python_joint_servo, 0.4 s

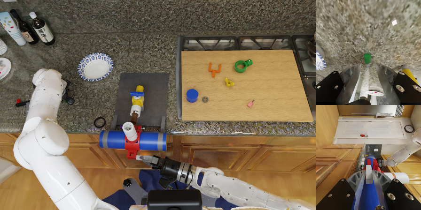R joints 99 37 -152 -125 -60 -5 -11, 276 126 63, 34 94 1, -1 0 100, 14. L joints 146 57 -93 -55 -21 -27 -36, 594 535 46, 33 28 -90, -83 55 -13, 39. Camera -12 0 1031, 49 6 -87, 0 -100 -7
right.servo_j([1.735, 0.647, -2.651, -2.179, -1.043, -0.095, -0.185])
right.gripper.move(0.014)
left.servo_j([2.548, 1.000, -1.631, -0.956, -0.359, -0.468, -0.628])
left.gripper.move(0.039)

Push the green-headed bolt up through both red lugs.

right.gripper.move(0.000)
left.servo_j([2.618, 1.005, -1.642, -0.907, -0.350, -0.466, -0.595])
